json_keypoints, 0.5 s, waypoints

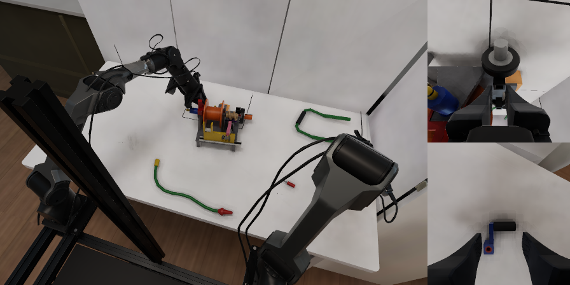R 286 -480 42, 10 -21 -97, -90 -43 0, 57. L 484 39 87, 7 -50 -86, 99 13 1, 18. Camera -159 -195 799, 55 16 -82, 29 -96 0
{"right": {"points": [274.7, -455.3, 158.6, 321.2, -463.3, 41.7, 251.5, -496.7, 41.8]}, "left": {"points": [475.2, 98.7, 190.4, 502.6, 41.5, 86.8, 465.1, 36.5, 86.5]}}

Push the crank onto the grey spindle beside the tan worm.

{"right": {"points": [276.1, -459.8, 133.5, 322.0, -467.2, 16.1, 251.0, -500.7, 16.8]}, "left": {"points": [475.7, 97.3, 186.4, 494.1, 39.3, 82.5, 474.2, 36.7, 82.4]}}
